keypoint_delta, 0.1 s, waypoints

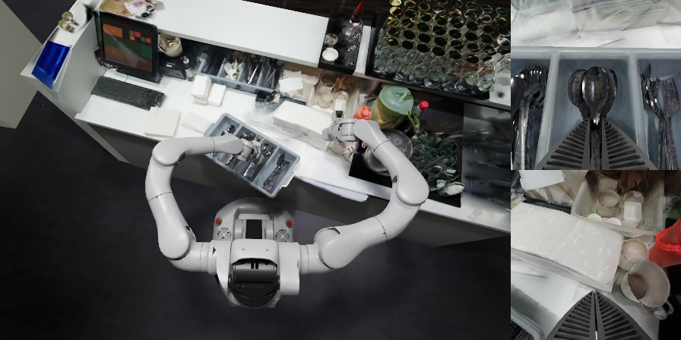R 368 1180 651, 1 91 42, 100 1 -3, 0. L 39 1308 588, 22 92 32, 84 -1 -55, 13. Camera 1393, 1 93 36, 100 -1 0

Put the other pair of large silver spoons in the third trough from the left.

R500499501495500499504500499 L497502500494500503502500497
